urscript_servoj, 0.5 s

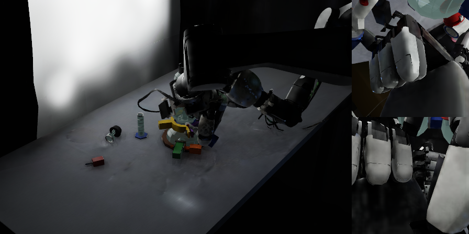R joints -59 -95 72 -6 91 -145, 432 0 152, 80 46 -38, -9 -53 -84, 31, tips 44 102 68, 46 45 74, 27 74 5, 40 74 -9, 51 73 -27. L joints 38 -54 56 80 -28 13, 343 119 79, -47 -13 -87, 32 -95 -3, 34, tips 35 -103 70, 35 -42 72, 12 -75 5, 24 -76 -10, 38 -77 -26. Camera -248 942 737, 56 -66 -51, -76 -65 0
servoj([-1.0242, -1.6636, 1.2564, -0.1120, 1.5849, -2.5368]) # right
rq_move(174) # right
set_thumb([0.044, 0.102, 0.068]) # right
set_index([0.046, 0.045, 0.074]) # right
set_middle([0.027, 0.074, 0.005]) # right
set_ring([0.040, 0.074, -0.009]) # right
set_little([0.051, 0.073, -0.027]) # right
servoj([0.6635, -0.9465, 0.9810, 1.3931, -0.4834, 0.2238]) # left
rq_move(163) # left
set_thumb([0.035, -0.103, 0.070]) # left
set_index([0.035, -0.042, 0.072]) # left
set_middle([0.012, -0.075, 0.005]) # left
set_ring([0.024, -0.076, -0.010]) # left
set_little([0.038, -0.077, -0.026]) # left

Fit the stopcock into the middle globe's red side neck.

servoj([-1.0397, -1.6564, 1.3015, -0.1760, 1.6005, -2.4936]) # right
rq_move(255) # right
servoj([0.6635, -0.9465, 0.9810, 1.3931, -0.4803, 0.2237]) # left
rq_move(255) # left
